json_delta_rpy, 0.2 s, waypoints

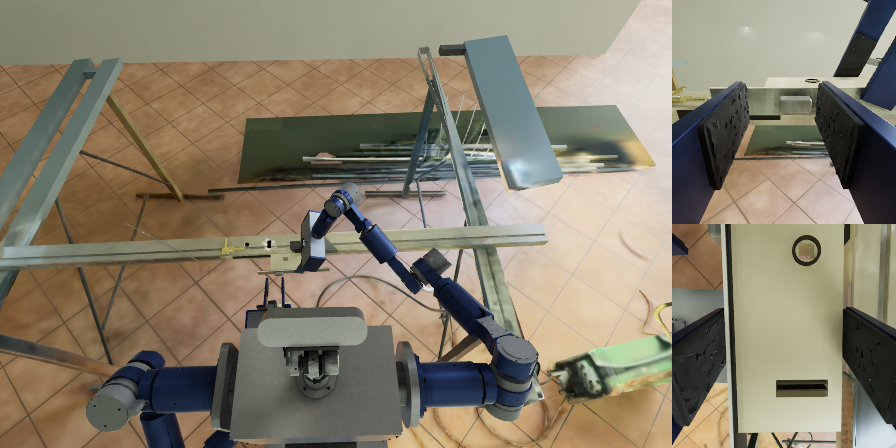R 406 71 1131, -1 35 -94, 100 4 0, 61. L 333 144 1129, 100 4 0, 4 -100 0, 40. Camera -114 -23 2165, 53 -2 -84, -2 -100 1

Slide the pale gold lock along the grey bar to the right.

{"right": {"position": {"x": 9.9, "y": -30.5, "z": 1.6}, "rotation": {"roll": 0.6, "pitch": -0.3, "yaw": -0.1}, "grip": 0.24}, "left": {"position": {"x": -10.3, "y": 22.5, "z": -1.4}, "rotation": {"roll": 0.4, "pitch": 0.1, "yaw": 0.0}, "grip": 0.69}}
